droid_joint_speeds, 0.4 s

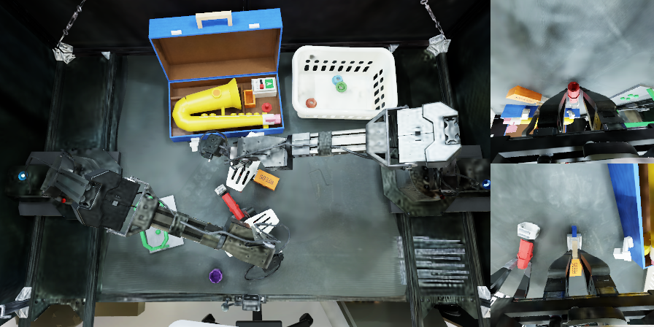R joints -5 30 -5 0 63 22, 31 2 32, 1 1 -100, 90 -43 1, 10. L joints -20 45 -24 15 92 32, -93 29 24, 38 27 -89, -58 82 0, 22. Camera -136 -5 860, 22 2 -98, -1 -100 -2

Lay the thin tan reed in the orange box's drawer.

[0.00, 0.00, 0.00, 0.00, 0.00, 0.00, 0.57, 0.00, 0.00, 0.00, 0.00, 0.00, 0.00, 1.00]
